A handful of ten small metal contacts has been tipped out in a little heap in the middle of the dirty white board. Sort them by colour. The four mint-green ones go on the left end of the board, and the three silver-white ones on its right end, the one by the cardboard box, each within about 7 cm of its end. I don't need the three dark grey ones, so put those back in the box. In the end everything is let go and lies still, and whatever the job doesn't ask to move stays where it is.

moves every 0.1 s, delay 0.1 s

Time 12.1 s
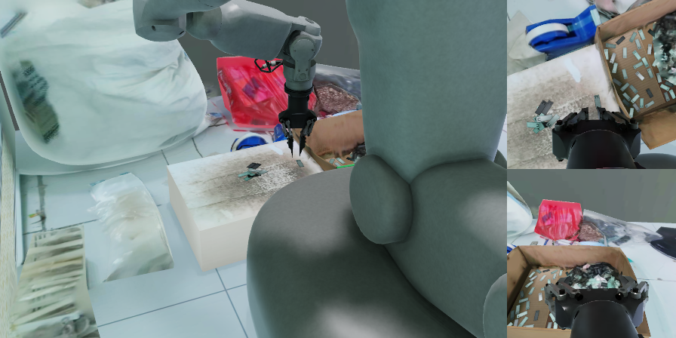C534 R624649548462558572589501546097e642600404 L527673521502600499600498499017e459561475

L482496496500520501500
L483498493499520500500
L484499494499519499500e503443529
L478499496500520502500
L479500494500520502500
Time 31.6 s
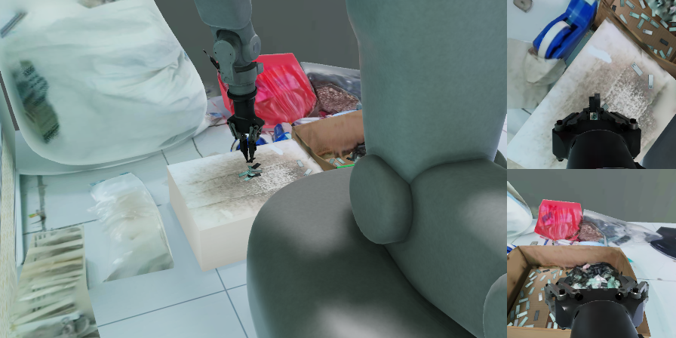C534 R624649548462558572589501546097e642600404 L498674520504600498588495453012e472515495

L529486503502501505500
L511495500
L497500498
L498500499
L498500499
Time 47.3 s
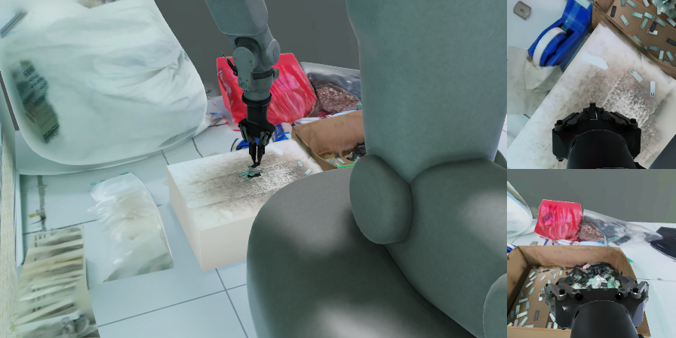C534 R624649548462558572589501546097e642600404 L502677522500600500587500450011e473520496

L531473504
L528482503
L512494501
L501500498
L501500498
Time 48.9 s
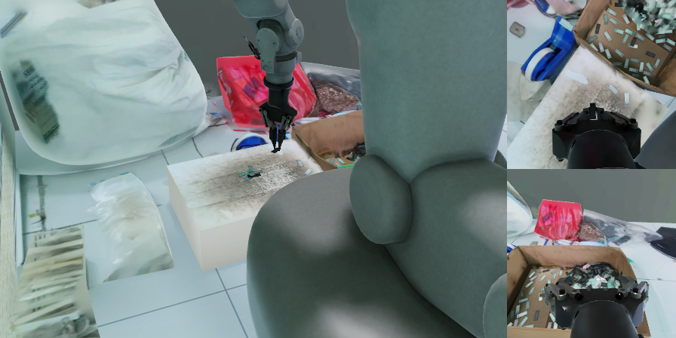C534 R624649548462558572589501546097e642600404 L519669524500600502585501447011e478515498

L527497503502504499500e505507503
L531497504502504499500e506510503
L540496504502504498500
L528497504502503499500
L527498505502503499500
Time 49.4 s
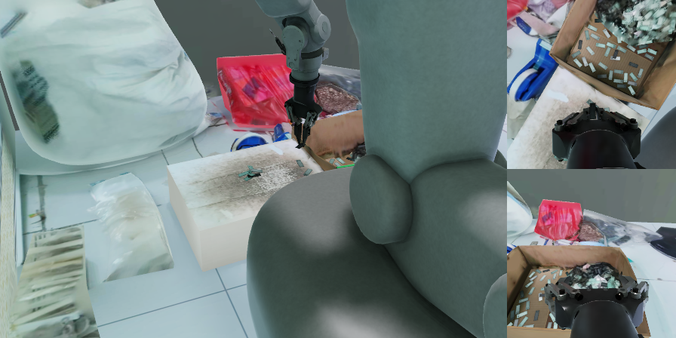C534 R624649548462558572589501546097e642600404 L534667525502600505581501441011e484518501

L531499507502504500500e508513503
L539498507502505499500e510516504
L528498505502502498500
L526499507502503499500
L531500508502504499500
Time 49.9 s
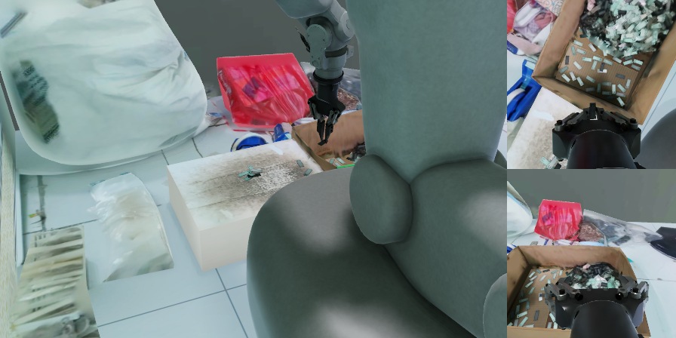C534 R624649548462558572589501546097e642600404 L547667528503600508577503437011e490522503

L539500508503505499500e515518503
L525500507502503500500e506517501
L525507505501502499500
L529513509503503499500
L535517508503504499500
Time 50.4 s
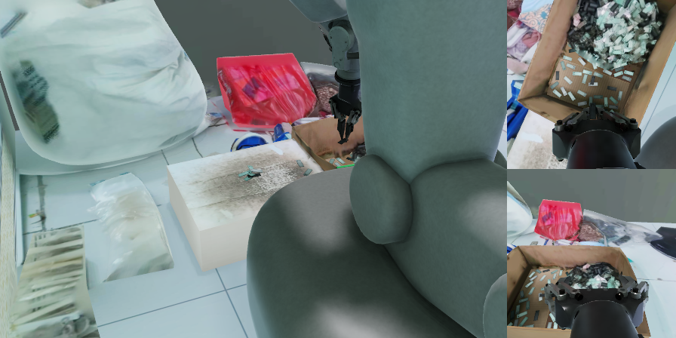C534 R624649548462558572589501546097e642600404 L562669531504599512573505432011e496530504

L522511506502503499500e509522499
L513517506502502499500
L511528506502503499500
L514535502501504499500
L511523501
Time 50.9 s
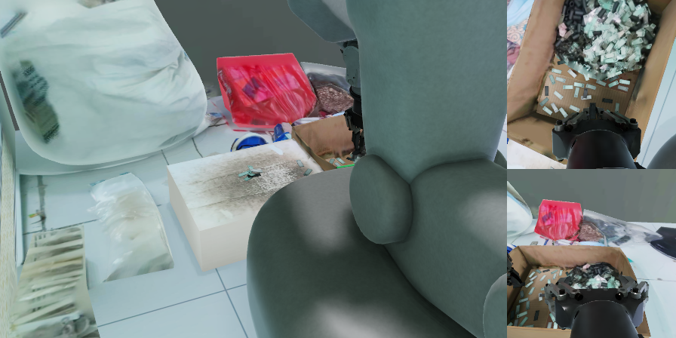C534 R624649548462558572589501546097e642600404 L571681533506599515567507426011e501545502

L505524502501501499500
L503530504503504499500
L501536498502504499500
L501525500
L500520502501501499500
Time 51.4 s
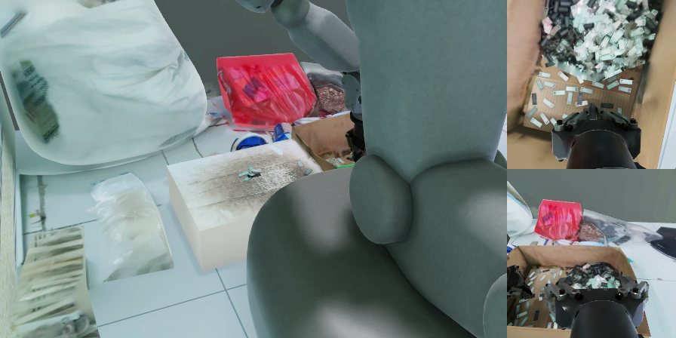C534 R624649548462558572589501546097e642600404 L573695534509598518563508423011e503561496

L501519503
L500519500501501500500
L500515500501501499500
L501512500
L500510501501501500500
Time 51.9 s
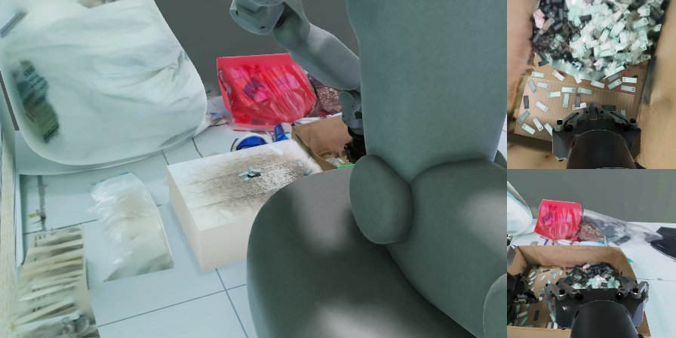C534 R624649548462558572589501546097e642600404 L573703534510598519561509421011e503568492

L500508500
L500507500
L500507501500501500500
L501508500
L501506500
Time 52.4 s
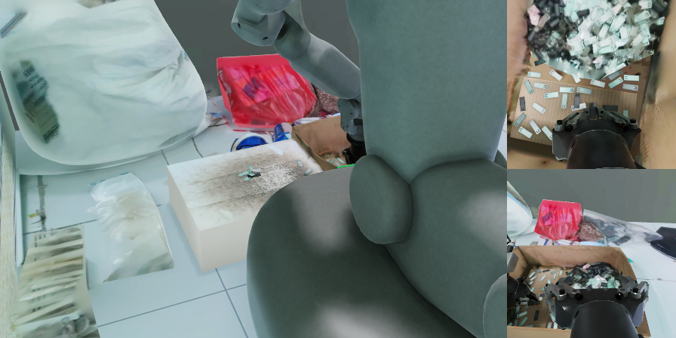C534 R624649548462558572589501546097e642600404 L573707534510598520559510420011e504572489

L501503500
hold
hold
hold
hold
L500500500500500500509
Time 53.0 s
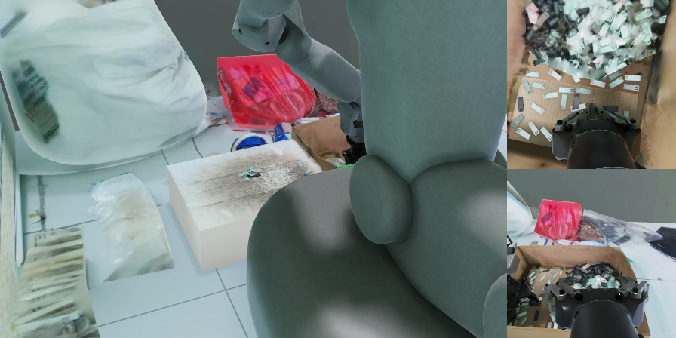C534 R624649548462558572589501546097e642600404 L573707534510598520560510420011e503573489

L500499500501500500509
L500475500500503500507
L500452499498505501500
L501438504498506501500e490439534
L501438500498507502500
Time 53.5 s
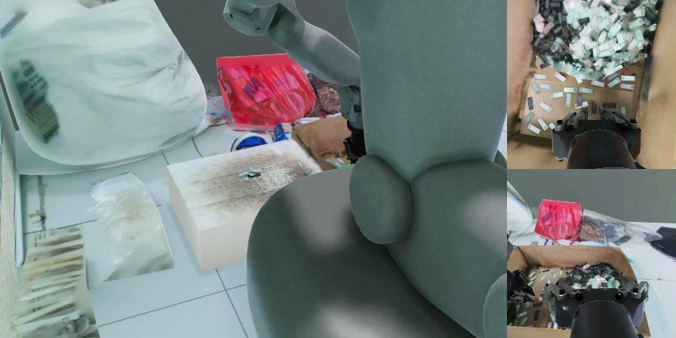C534 R624649548462558572589501546097e642600404 L573692534510598516557508418020e499561494

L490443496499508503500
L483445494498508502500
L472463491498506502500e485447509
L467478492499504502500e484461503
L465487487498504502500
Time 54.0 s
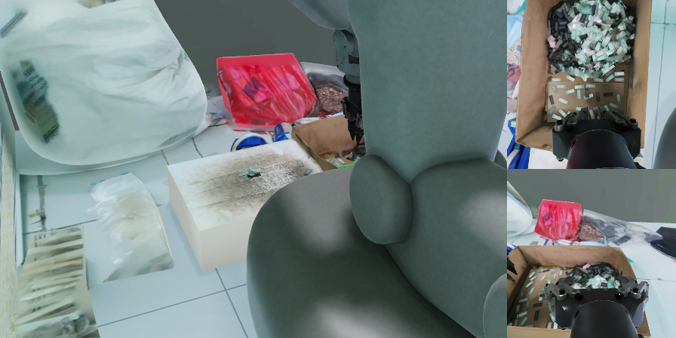C534 R624649548462558572589501546097e642600404 L563669532508599513547508412020e494534503

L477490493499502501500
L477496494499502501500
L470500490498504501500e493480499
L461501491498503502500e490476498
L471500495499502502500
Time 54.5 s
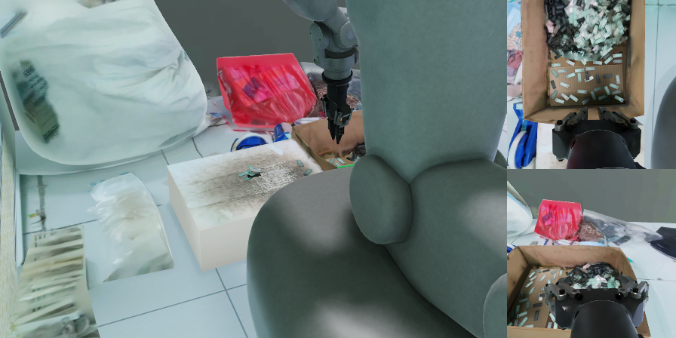C534 R624649548462558572589501546097e642600404 L549666529507599510542506409020e487524502

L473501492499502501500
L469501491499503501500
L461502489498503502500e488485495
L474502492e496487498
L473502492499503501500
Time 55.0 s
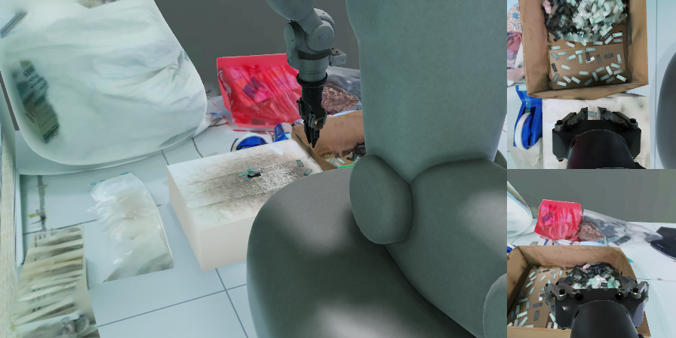C534 R624649548462558572589501546097e642600404 L535667525505600508538505408020e481518500

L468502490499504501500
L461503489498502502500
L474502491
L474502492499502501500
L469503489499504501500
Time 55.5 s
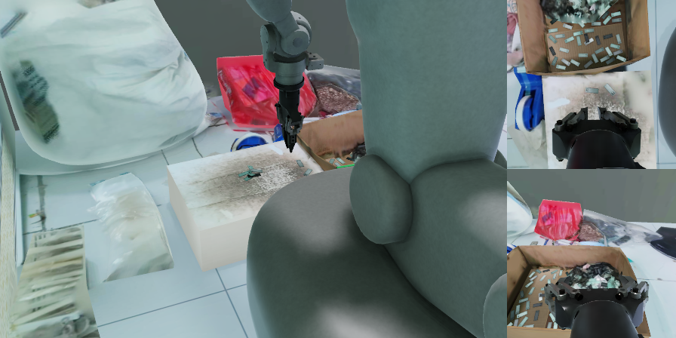C534 R624649548462558572589501546097e642600404 L521668521504600505532504405020e476514497

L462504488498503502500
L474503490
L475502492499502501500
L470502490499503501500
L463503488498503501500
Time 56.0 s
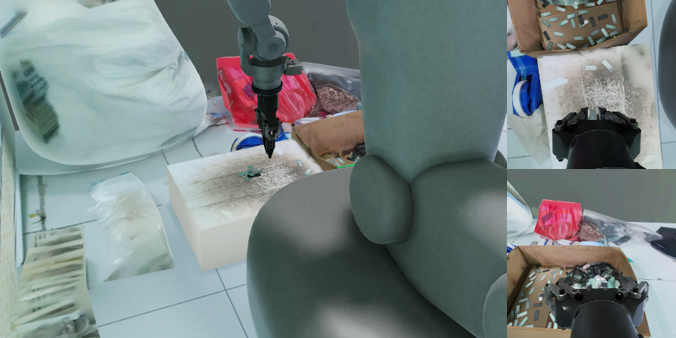C534 R624649548462558572589501546097e642600404 L504670515502600503526502404020e471512494

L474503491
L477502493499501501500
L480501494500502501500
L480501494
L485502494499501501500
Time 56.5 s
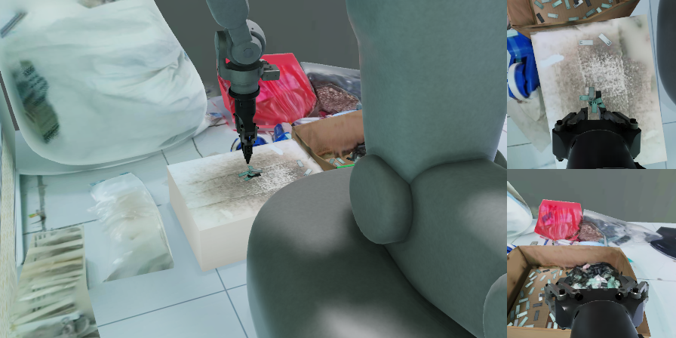C534 R624649548462558572589501546097e642600404 L494671512501600502523501403020e467510492

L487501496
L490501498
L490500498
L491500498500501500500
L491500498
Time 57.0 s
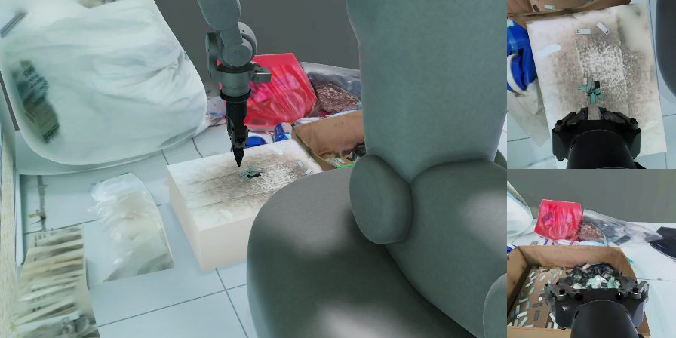C534 R624649548462558572589501546097e642600404 L490671511501600501522500402020e466510491

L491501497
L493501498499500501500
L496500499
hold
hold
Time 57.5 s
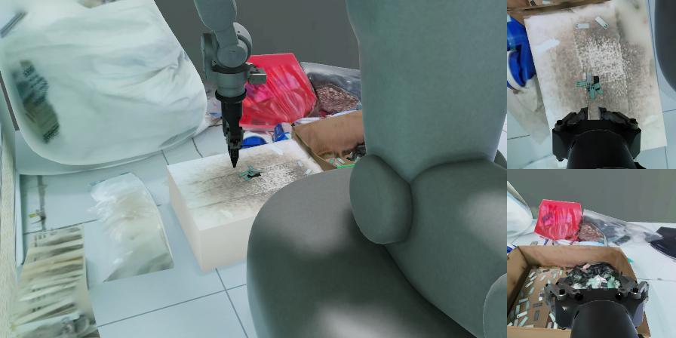C534 R624649548462558572589501546097e642600404 L488672510500600500521500402020e466510491

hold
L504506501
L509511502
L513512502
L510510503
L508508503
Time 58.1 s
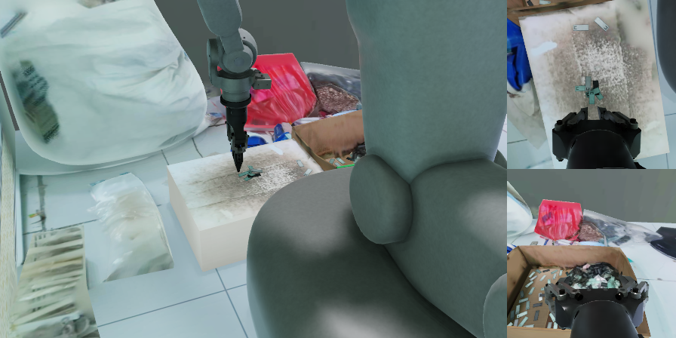C534 R624649548462558572589501546097e642600404 L491676510500600499521499402020e467514493

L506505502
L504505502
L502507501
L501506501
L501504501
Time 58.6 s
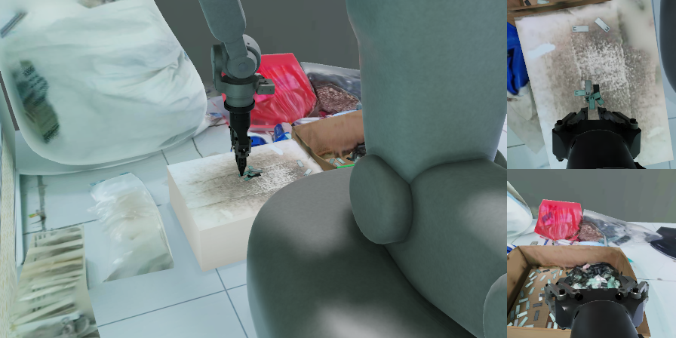C534 R624649548462558572589501546097e642600404 L492679510499600499521499402020e469517494

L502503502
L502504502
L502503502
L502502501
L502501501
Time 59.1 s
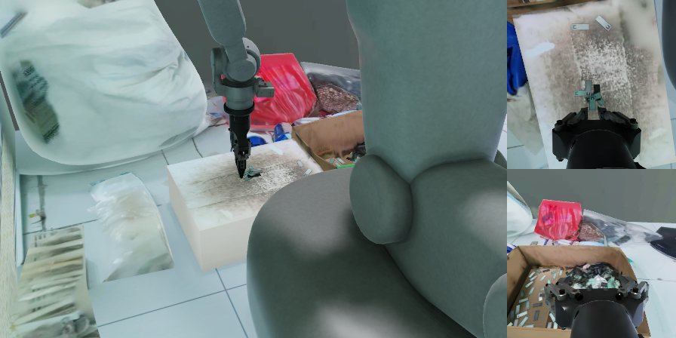C534 R624649548462558572589501546097e642600404 L492680511499600499521500402020e469518494

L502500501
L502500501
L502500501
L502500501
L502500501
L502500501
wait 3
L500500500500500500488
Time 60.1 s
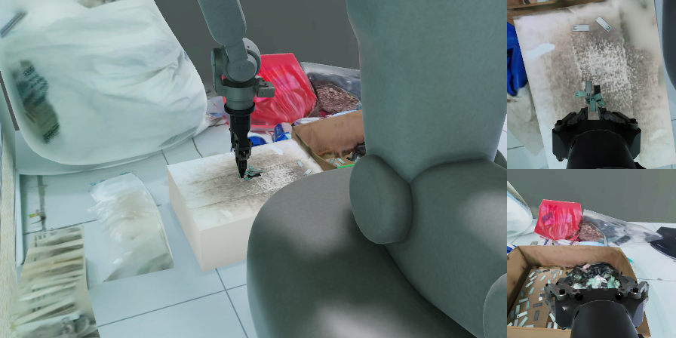C534 R624649548462558572589501546097e642600404 L492680511500600500521500402020e469518494

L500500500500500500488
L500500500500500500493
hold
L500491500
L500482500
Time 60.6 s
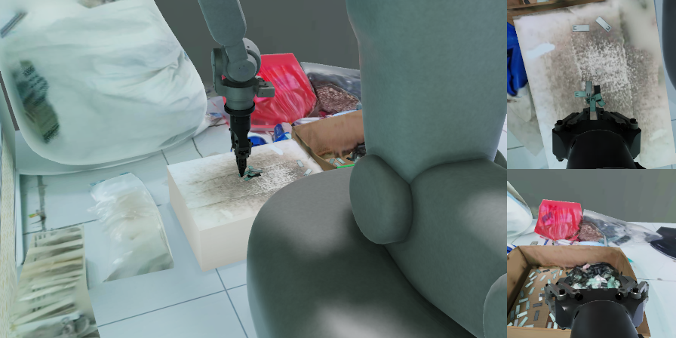C534 R624649548462558572589501546097e642600404 L493679511500600500521500402011e468516493

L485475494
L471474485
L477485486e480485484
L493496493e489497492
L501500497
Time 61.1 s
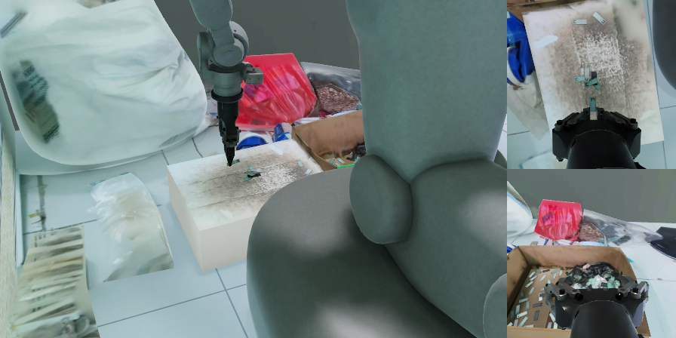C534 R624649548462558572589501546097e642600404 L486670508500600500521500402011e463509489

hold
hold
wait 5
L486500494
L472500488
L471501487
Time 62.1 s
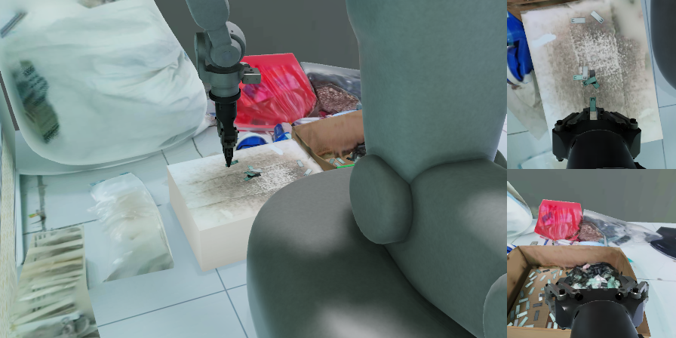C534 R624649548462558572589501546097e642600404 L479670505500600500521500402011e459508486

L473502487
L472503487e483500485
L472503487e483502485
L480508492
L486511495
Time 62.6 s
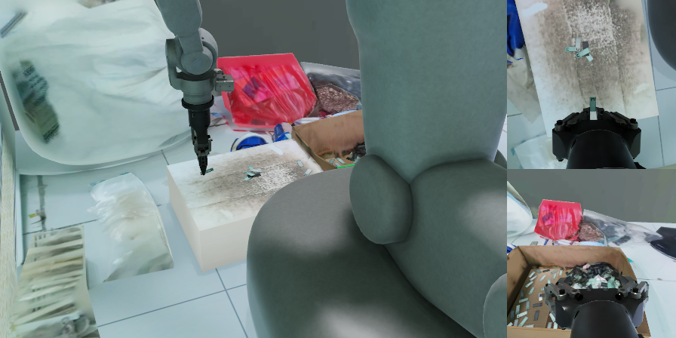C534 R624649548462558572589501546097e642600404 L469672500500600500521500402011e453509481

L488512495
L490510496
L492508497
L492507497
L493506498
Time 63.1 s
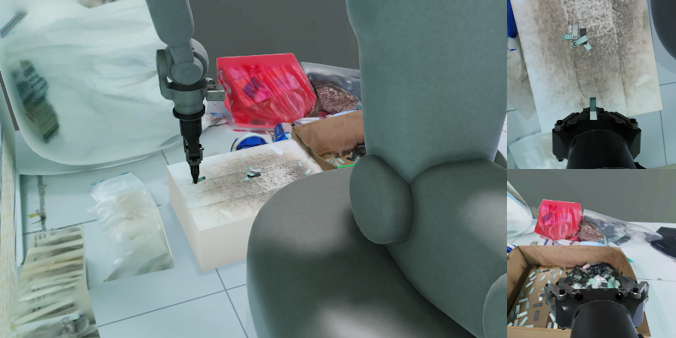C534 R624649548462558572589501546097e642600404 L464677498500600500521500402011e452512480

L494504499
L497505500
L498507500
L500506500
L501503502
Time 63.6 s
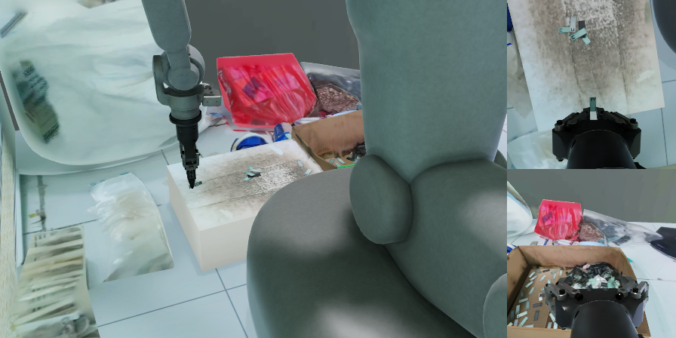C534 R624649548462558572589501546097e642600404 L463679497500600499522499402011e452514480

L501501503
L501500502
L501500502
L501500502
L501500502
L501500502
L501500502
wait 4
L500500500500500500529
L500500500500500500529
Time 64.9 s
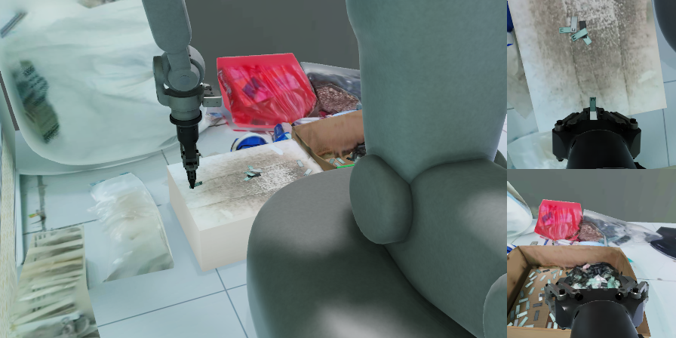C534 R624649548462558572589501546097e642600404 L463679497500600500521500402019e452514480

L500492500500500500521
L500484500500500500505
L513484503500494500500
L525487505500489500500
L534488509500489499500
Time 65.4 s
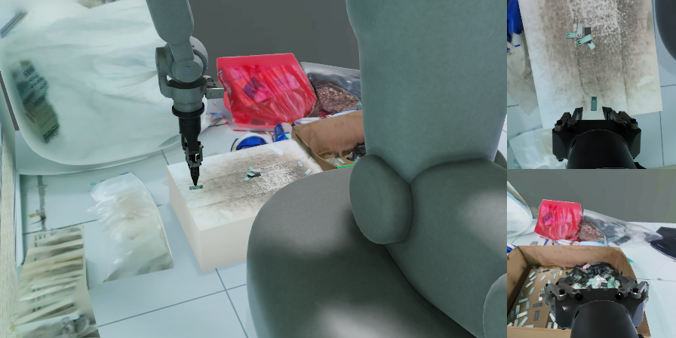C534 R624649548462558572589501546097e642600404 L468674499500600500530500405039e452511480

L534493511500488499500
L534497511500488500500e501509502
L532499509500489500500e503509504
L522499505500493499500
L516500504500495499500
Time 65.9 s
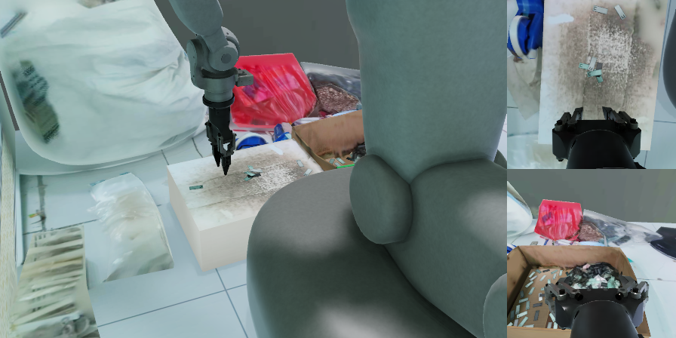C534 R624649548462558572589501546097e642600404 L483671505500600501548500412039e453513482

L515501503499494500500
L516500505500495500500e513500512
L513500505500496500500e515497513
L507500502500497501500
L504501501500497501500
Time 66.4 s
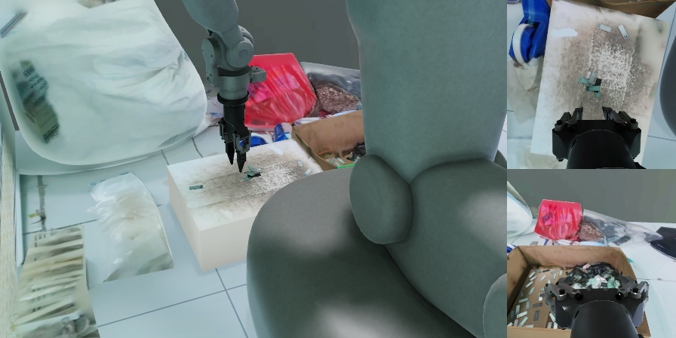C534 R624649548462558572589501546097e642600404 L489671507500600501556500417039e458513486

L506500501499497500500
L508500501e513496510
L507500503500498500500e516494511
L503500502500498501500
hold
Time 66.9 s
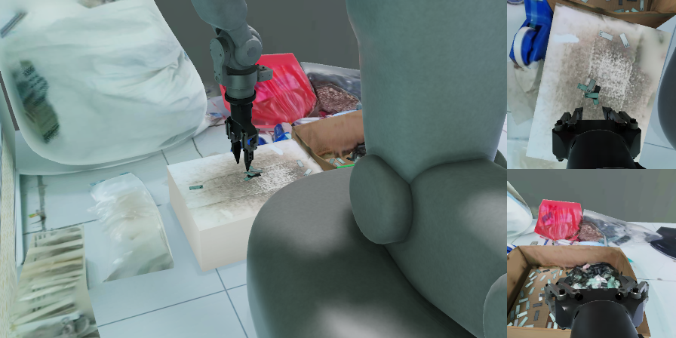C534 R624649548462558572589501546097e642600404 L493671508500600500560500420039e462513489

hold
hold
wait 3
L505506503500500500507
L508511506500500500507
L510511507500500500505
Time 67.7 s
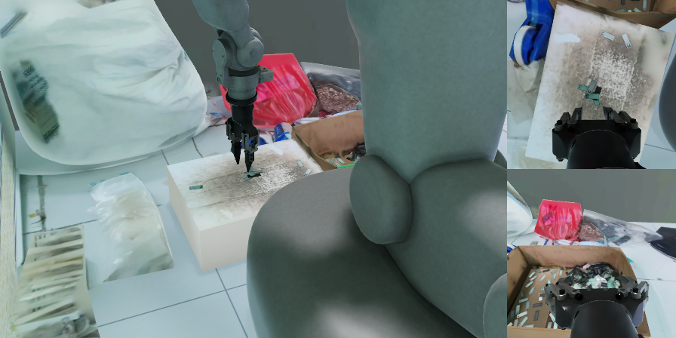C534 R624649548462558572589501546097e642600404 L495674509500600500560500420045e464514490

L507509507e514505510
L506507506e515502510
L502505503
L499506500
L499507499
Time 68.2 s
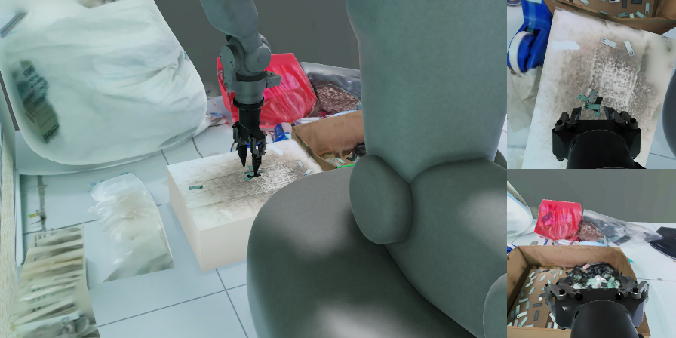C534 R624649548462558572589501546097e642600404 L497677511500600500560500420046e468517494

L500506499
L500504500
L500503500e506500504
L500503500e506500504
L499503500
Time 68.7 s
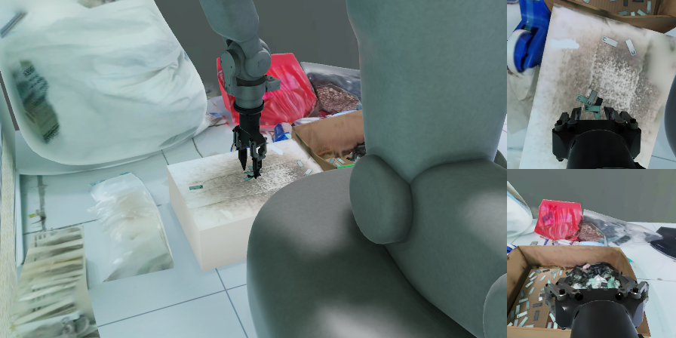C534 R624649548462558572589501546097e642600404 L498679511500600500560500420046e470519494

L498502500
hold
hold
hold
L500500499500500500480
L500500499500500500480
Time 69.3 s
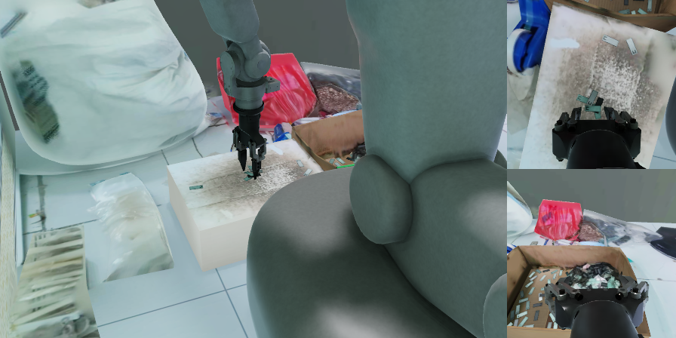C534 R624649548462558572589501546097e642600404 L497680511500600500560500420040e470519495

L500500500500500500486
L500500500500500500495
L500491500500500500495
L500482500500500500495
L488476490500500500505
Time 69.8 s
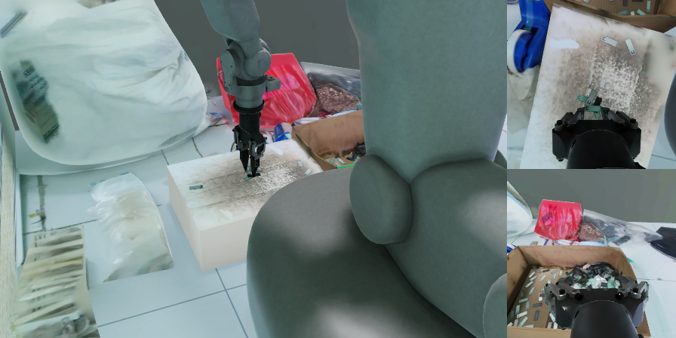C534 R624649548462558572589501546097e642600404 L498677512500600500560500420031e469516494

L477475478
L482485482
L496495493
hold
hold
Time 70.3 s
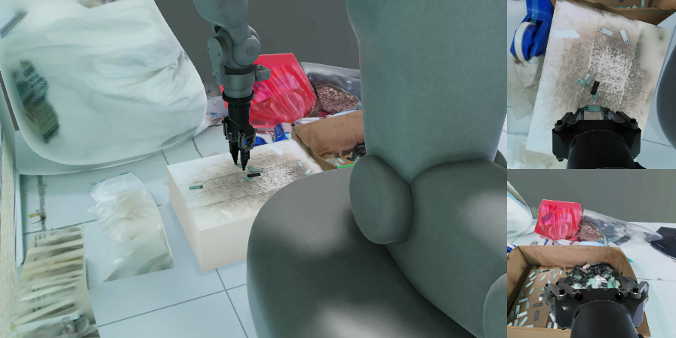C534 R624649548462558572589501546097e642600404 L492670506500600500560500420031e464509489

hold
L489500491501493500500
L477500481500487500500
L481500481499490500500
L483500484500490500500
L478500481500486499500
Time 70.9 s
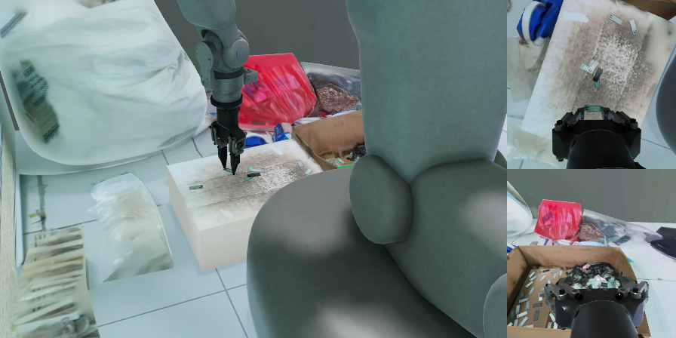C534 R624649548462558572589501546097e642600404 L485670500500600501572500430031e457509484

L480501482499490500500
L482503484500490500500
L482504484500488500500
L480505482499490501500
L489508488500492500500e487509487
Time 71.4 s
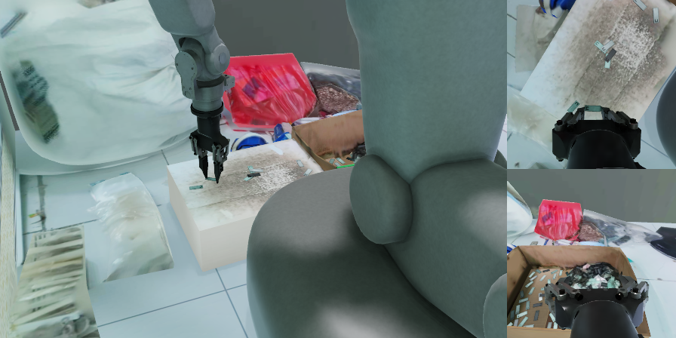C534 R624649548462558572589501546097e642600404 L474672491500600500584500446031e449510477

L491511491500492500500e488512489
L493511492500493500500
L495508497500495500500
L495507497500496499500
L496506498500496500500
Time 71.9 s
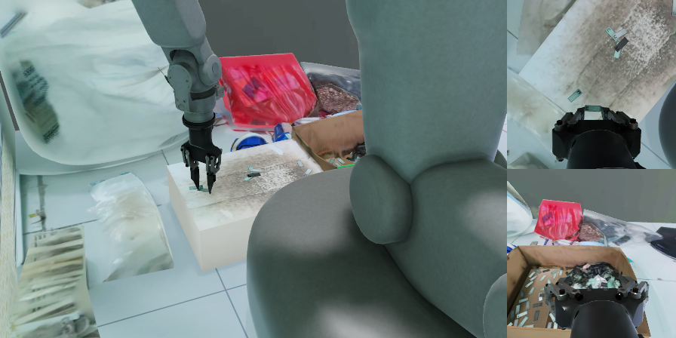C534 R624649548462558572589501546097e642600404 L471676488500600500589500455031e445514474

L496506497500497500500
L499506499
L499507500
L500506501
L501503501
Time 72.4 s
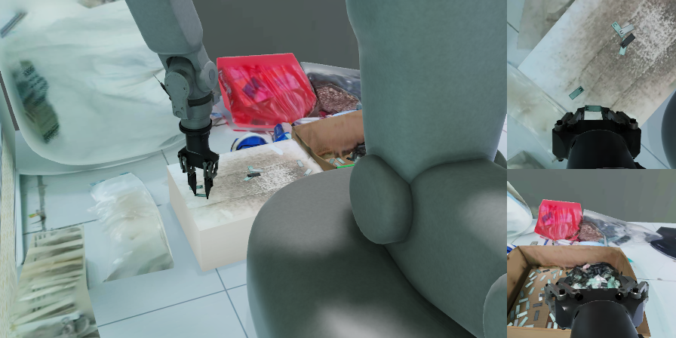C534 R624649548462558572589501546097e642600404 L469679487500600500590500457031e445517473

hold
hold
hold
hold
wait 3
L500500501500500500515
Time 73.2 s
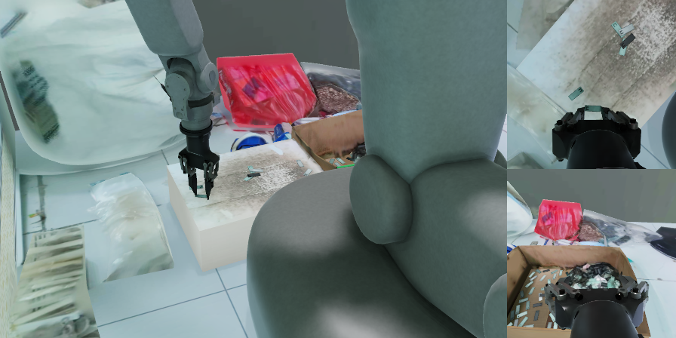C534 R624649548462558572589501546097e642600404 L470679487500600500590500457031e445517473

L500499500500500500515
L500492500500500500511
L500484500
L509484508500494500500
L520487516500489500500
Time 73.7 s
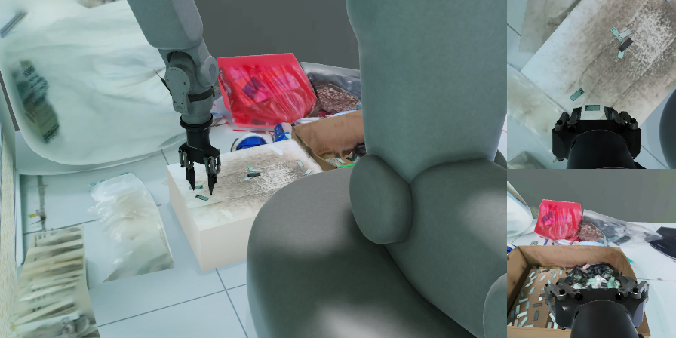C534 R624649548462558572589501546097e642600404 L471675488500600500592500461045e445515473

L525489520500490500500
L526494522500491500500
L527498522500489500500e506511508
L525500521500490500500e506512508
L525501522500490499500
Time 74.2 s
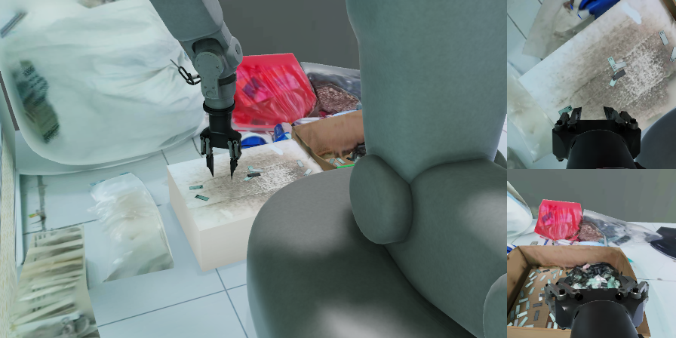C534 R624649548462558572589501546097e642600404 L484672499500600500598500480045e448516477

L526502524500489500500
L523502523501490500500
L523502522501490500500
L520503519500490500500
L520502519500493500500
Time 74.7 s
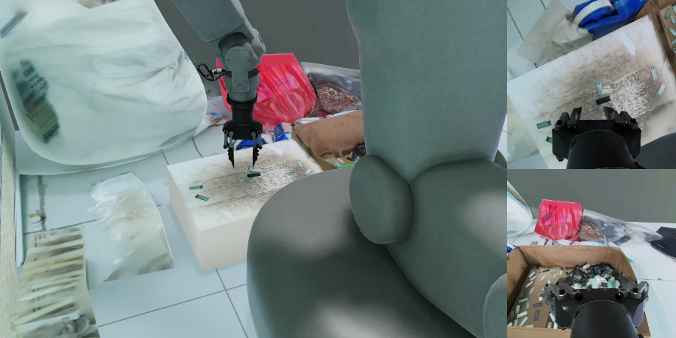C534 R624649548462558572589501546097e642600404 L497673510500600500600500499045e453522482

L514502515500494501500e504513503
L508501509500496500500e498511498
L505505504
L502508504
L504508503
